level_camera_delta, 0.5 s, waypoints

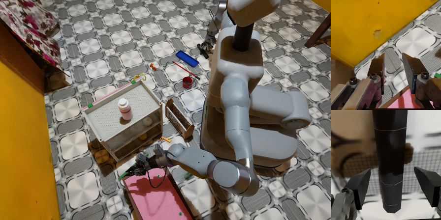R 384 1322 1466, -10 97 24, -93 0 -37, 60. L -202 1013 201, -88 41 -24, -2 49 87, 23. Camera 1366, 0 87 50, 100 0 0

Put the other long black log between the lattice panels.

R499518507500500500501 L500500500500500500501
